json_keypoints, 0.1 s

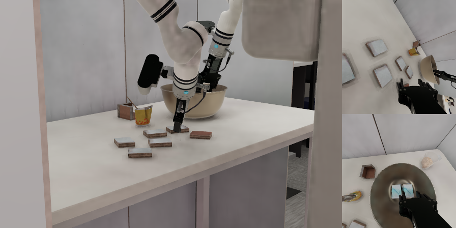R 457 -258 82, 40 -4 -91, -11 -99 0, 46. L 307 16 56, 54 -51 -67, 26 -66 71, 61. Camera -524 913 326, 68 -70 -21, -72 -70 0
{"right": {"points": [408.6, -252.5, 191.6, 460.6, -224.8, 81.9, 453.6, -290.6, 82.0]}, "left": {"points": [242.1, 77.1, 137.1, 317.2, -10.8, 85.2, 296.2, 42.9, 27.7]}}

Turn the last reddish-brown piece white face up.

{"right": {"points": [408.7, -252.6, 191.7, 460.6, -225.3, 82.0, 453.7, -290.2, 82.1]}, "left": {"points": [236.2, 73.9, 140.9, 291.6, -24.1, 82.4, 299.1, 43.1, 35.1]}}
